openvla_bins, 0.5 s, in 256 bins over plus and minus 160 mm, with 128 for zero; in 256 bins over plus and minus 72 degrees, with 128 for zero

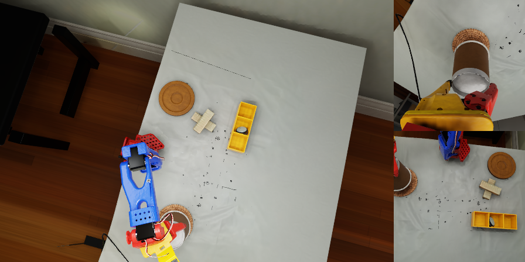R -76 258 627, 8 46 88, 84 -51 19, 63. Camera 800, 0 -14 -99

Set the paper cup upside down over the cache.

127 132 155 128 128 128 132
